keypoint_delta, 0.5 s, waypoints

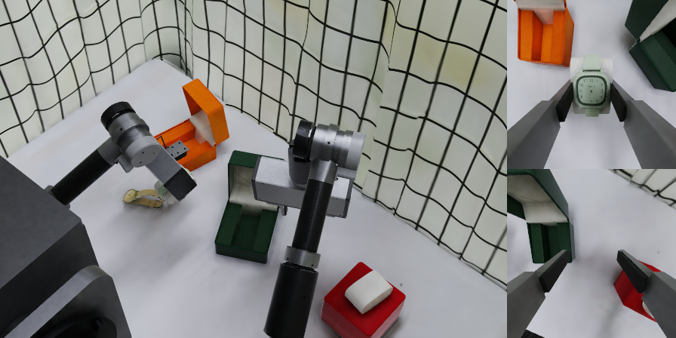R 86 946 661, 6 96 25, 97 0 -25, 56. L -151 989 772, 18 93 32, 67 13 -74, 34. Camera 1092, 0 78 63, 100 0 0

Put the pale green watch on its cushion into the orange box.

R500500501504499498495500498 L498485583487499512507497499
